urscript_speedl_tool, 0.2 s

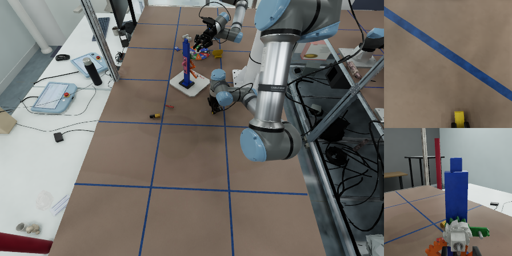R 33 757 1160, -62 27 -74, -76 3 65, 34. L 146 988 816, 2 100 2, 53 1 -85, 12. Camera 1006, 0 82 57, 100 0 0

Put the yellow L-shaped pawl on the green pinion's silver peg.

speedl(in_tool([0.000, 0.000, 0.000, 0.00, 0.00, 0.00]), a=5) # right
rq_move(157) # right
speedl(in_tool([0.000, -0.001, -0.009, -0.01, -0.01, 0.00]), a=5) # left
rq_move(254) # left
